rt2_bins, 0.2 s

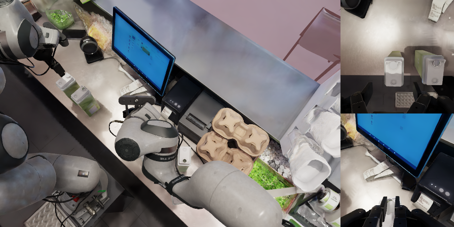R 362 307 248, 51 45 -74, 65 -76 -1, 17. L 238 689 277, 0 0 -100, 0 -100 0, 71. Camera 155 -29 1106, 28 26 -92, 67 -74 0

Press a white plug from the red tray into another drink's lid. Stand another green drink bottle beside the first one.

0 129 129 124 128 128 128 255 128 128 128 128 128 128 52
